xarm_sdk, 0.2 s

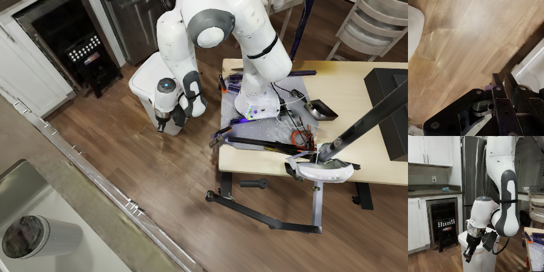R 428 123 -221, 21 2 -98, 4 100 3, 10. Camera 179 653 773, 3 -45 -89, -100 -7 0
arm.set_servo_cartesian([427.6, 123.3, -220.7, 178.3, 12.1, 177.6])
arm.set_gripper_position(97)

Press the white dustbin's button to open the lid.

arm.set_servo_cartesian([423.4, 83.1, -209.7, 177.7, 11.2, 168.5])
arm.set_gripper_position(96)
